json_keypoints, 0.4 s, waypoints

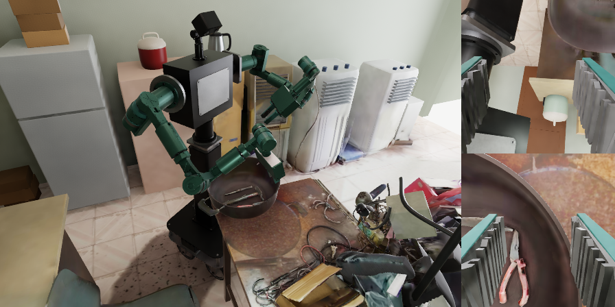R 485 -136 259, 9 38 -92, 88 -47 -11, 34. L 308 84 397, -53 -44 -72, 72 -68 -12, 45. Base. Camera 870 -998 1015, -48 67 -56, 81 58 0
{"right": {"points": [474.7, -181.1, 370.0, 461.9, -123.1, 262.3, 509.0, -148.5, 256.5]}, "left": {"points": [372.4, 136.0, 483.8, 332.2, 61.3, 392.9, 284.8, 105.8, 400.8]}, "base": [0.0, 0.0, 0.000]}

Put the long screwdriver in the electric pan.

{"right": {"points": [571.2, -224.8, 286.6, 565.5, -167.2, 178.0, 613.6, -192.2, 175.8]}, "left": {"points": [372.4, 136.1, 483.8, 332.3, 61.2, 392.9, 284.6, 106.1, 400.9]}}
